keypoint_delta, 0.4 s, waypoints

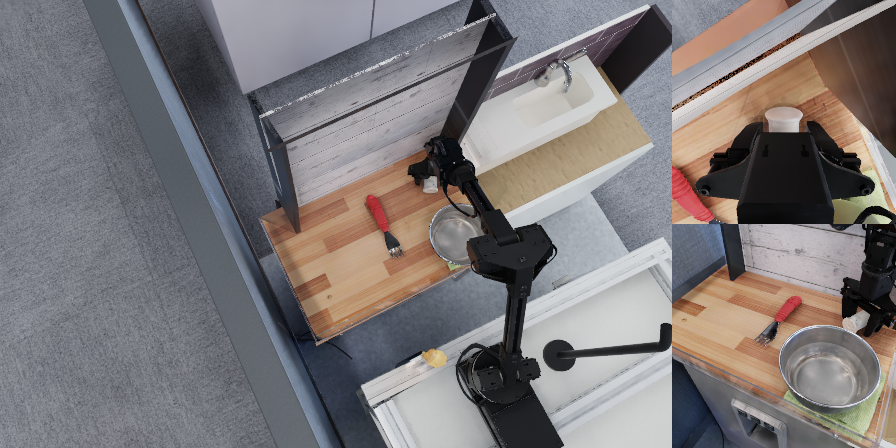R 187 1049 375, 0 100 1, 100 0 -5, 40. Camera 1066, 0 97 26, 100 0 0

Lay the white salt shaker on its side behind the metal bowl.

R501450500487500500509500500
